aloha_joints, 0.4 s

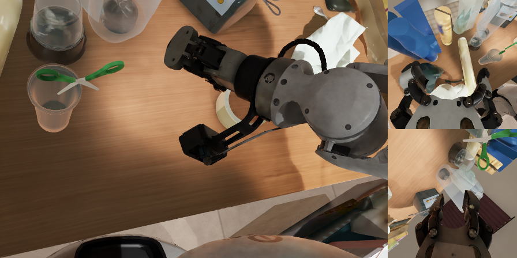R joints -97 87 126 -127 -44 3 7, 388 36 192, 55 51 -66, 7 76 65, 47. L joints 112 -30 -161 -118 -8 -17 -80, 355 438 274, 75 -32 -59, -39 -92 0, 120. Camera 128 212 690, 27 -33 -90, -8 -94 32
[1.961, -0.526, -2.812, -2.064, -0.140, -0.294, -1.405, 1.00, -1.696, 1.527, 2.193, -2.224, -0.776, 0.047, 0.124, 0.39]

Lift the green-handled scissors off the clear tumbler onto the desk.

[1.961, -0.526, -2.812, -2.064, -0.140, -0.294, -1.405, 1.00, -1.710, 1.657, 2.321, -2.283, -0.810, 0.319, 0.425, 0.42]
